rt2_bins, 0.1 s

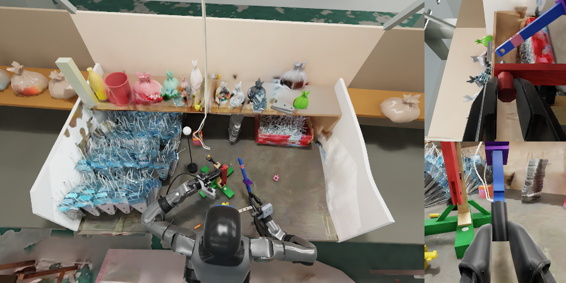R 249 -133 101, 81 57 12, 57 -82 -1, 15. L 293 24 254, 56 -83 1, 1 0 -100, 16. Camera -134 31 1120, 56 4 -83, 7 -100 1

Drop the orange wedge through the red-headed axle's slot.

0 128 128 128 128 128 128 255 128 128 128 128 128 128 255
